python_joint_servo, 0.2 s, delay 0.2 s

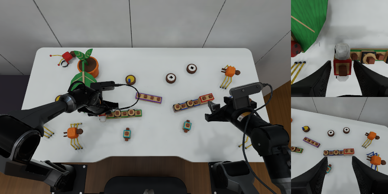R joints 4 42 -37 6 44 -10, 220 -262 254, 67 17 -72, 25 -97 0, 52. L joints -26 99 -47 4 42 -36, 252 181 59, 0 0 -100, 9 -100 0, 46. Camera -1 -1 854, 38 -1 -93, -2 -100 1
right.servo_j([0.069, 0.737, -0.641, 0.099, 0.776, -0.172])
right.gripper.move(0.052)
left.servo_j([-0.457, 1.734, -0.826, 0.072, 0.728, -0.627])
left.gripper.move(0.046)

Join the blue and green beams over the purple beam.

right.servo_j([0.065, 0.941, -0.866, 0.119, 0.949, -0.507])
right.gripper.move(0.066)
left.servo_j([-0.440, 1.581, -0.875, 0.051, 0.872, -0.564])
